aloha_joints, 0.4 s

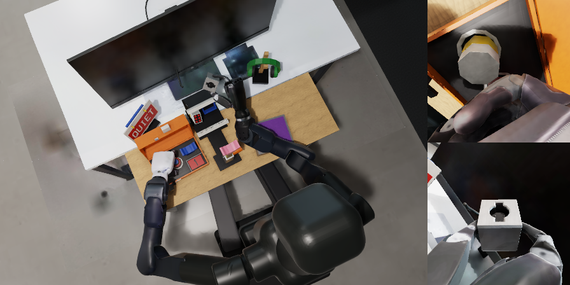R joints -42 -6 33 15 -21 19 -49, 590 -24 257, 82 57 -4, 43 -59 68, 45, tips 17 87 173, 17 147 187, 0 92 117, -19 97 120, -36 104 117. L joints -25 47 -21 -12 34 5 -44, 419 220 56, -6 -29 -95, 93 -37 5, 47, tips -4 87 165, -3 151 177, 10 97 113, 24 100 112, 41 104 109. Camera 177 167 1456, 18 -8 -98, -44 -90 0
[-0.428, 0.820, -0.371, -0.217, 0.596, 0.084, -0.771, 0.49, -0.004, 0.087, 0.165, -0.003, 0.151, 0.177, 0.010, 0.097, 0.113, 0.024, 0.100, 0.112, 0.041, 0.104, 0.109, -0.731, -0.098, 0.577, 0.260, -0.370, 0.330, -0.860, 0.46, 0.017, 0.087, 0.173, 0.017, 0.147, 0.187, 0.000, 0.092, 0.117, -0.019, 0.097, 0.120, -0.036, 0.104, 0.117]

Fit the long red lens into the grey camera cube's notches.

[-0.429, 0.816, -0.370, -0.218, 0.605, 0.092, -0.773, 0.09, -0.003, 0.093, 0.164, -0.002, 0.143, 0.176, 0.010, 0.097, 0.113, 0.024, 0.100, 0.112, 0.041, 0.104, 0.109, -0.731, -0.098, 0.577, 0.260, -0.370, 0.330, -0.860, 0.00, 0.017, 0.086, 0.173, 0.017, 0.147, 0.187, 0.000, 0.092, 0.117, -0.019, 0.097, 0.120, -0.036, 0.104, 0.117]
